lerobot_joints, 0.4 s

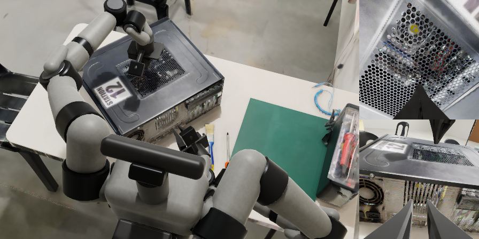R joints -9 59 -69 -133 7 -7 19, 306 47 184, 64 76 -11, 77 -62 15, 17. L joints -56 35 -39 -67 -32 -77 -85, 493 205 215, -1 0 -100, -1 100 0, 0. Camera -266 -126 1242, 49 14 -86, 28 -96 0
{"right_j1.pos": -8.8, "right_j2.pos": 59.2, "right_j3.pos": -69.0, "right_j4.pos": -132.5, "right_j5.pos": 6.7, "right_j6.pos": -7.3, "right_j7.pos": 19.3, "right_grip.pos": 19, "left_j1.pos": -55.6, "left_j2.pos": 35.3, "left_j3.pos": -38.5, "left_j4.pos": -67.3, "left_j5.pos": -32.3, "left_j6.pos": -76.9, "left_j7.pos": -84.8, "left_grip.pos": 0}

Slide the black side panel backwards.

{"right_j1.pos": 7.3, "right_j2.pos": 41.4, "right_j3.pos": -67.4, "right_j4.pos": -125.8, "right_j5.pos": -14.1, "right_j6.pos": -3.0, "right_j7.pos": 18.4, "right_grip.pos": 20, "left_j1.pos": -55.6, "left_j2.pos": 35.3, "left_j3.pos": -38.5, "left_j4.pos": -67.3, "left_j5.pos": -32.3, "left_j6.pos": -76.9, "left_j7.pos": -84.8, "left_grip.pos": 0}
